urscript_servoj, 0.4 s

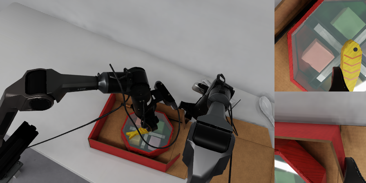R joints 6 118 -84 17 59 -9, 400 -197 51, 1 26 -97, 14 -96 -26, 32. L joints -51 125 -109 2 70 -15, 301 -72 102, 10 -10 -99, -62 -79 2, 47. Camera -201 -297 984, 54 28 -79, 46 -89 0
servoj([0.1063, 2.0594, -1.4725, 0.2894, 1.0351, -0.1632]) # right
rq_move(174) # right
servoj([-0.8843, 2.1739, -1.8988, 0.0317, 1.2194, -0.2543]) # left
rq_move(135) # left

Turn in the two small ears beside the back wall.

rq_move(172) # right
servoj([-0.8854, 2.1729, -1.8921, 0.0432, 1.2230, -0.2648]) # left
rq_move(137) # left
